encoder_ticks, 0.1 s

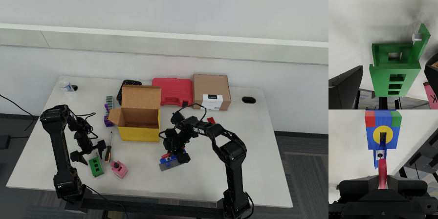R joints 37 120 70 -41 -31 -80, 231 -56 172, -32 41 -86, -88 -46 11, 14. L joints 15 140 58 -37 7 -14, 200 362 39, -42 -27 -87, 52 -85 1, 75. Camera -138 -41 1136, 55 3 -84, 9 -100 2
2464,3409,2842,1581,1695,1142,14,2223,3642,2709,1622,2131,1885,75

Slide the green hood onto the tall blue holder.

2464,3431,2832,1612,1696,1144,0,2220,3646,2709,1625,2131,1882,72
